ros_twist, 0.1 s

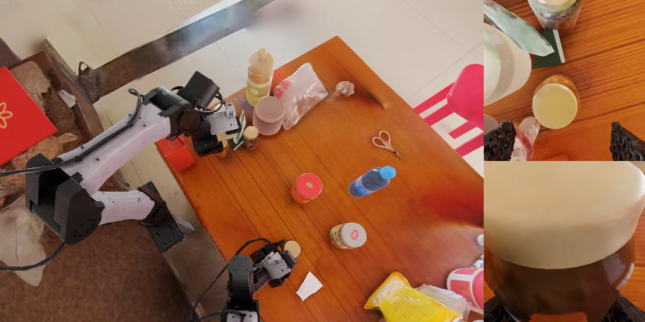R 260 -69 20, 92 2 -39, 2 -100 0, 50. L 263 288 116, 32 -10 -94, -31 -95 0, 66. Camera 152 -1 796, 19 27 -94, 82 -57 0

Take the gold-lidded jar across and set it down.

right_twist: {linear: {x: -0.006, y: -0.009, z: -0.039}, angular: {x: -0.06, y: 0.08, z: 0.02}}
right_gripper: {position: 0.036}
left_twist: {linear: {x: 0.000, y: 0.000, z: 0.000}, angular: {x: 0.00, y: 0.00, z: 0.00}}
left_gripper: {position: 0.064}
